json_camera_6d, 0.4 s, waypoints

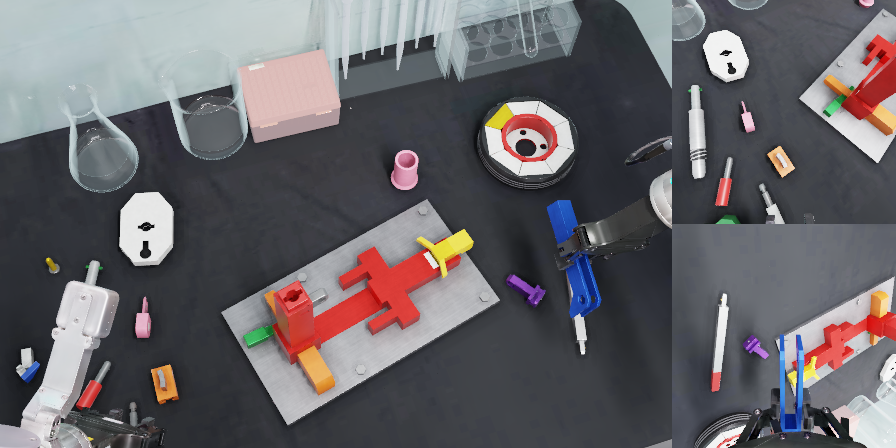R 251 35 1030, -47 39 79, -86 2 -52, 18. L -213 205 1010, 21 0 98, 96 21 -21, 28. Camera 1089, 0 -44 -90
{"right": {"position": [0.251, 0.035, 1.030], "rotation": [0.216, 0.922, -0.323, -0.855, 0.019, -0.518], "gripper": 0.018}, "left": {"position": [-0.213, 0.205, 1.010], "rotation": [0.207, -0.977, -0.046, 0.955, 0.212, -0.206], "gripper": 0.028}}

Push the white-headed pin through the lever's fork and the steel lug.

{"right": {"position": [0.188, 0.013, 1.003], "rotation": [0.419, 0.907, -0.036, -0.537, 0.215, -0.816], "gripper": 0.000}, "left": {"position": [-0.218, 0.225, 1.021], "rotation": [-0.113, -0.971, 0.209, 0.994, -0.110, 0.023], "gripper": 0.028}}
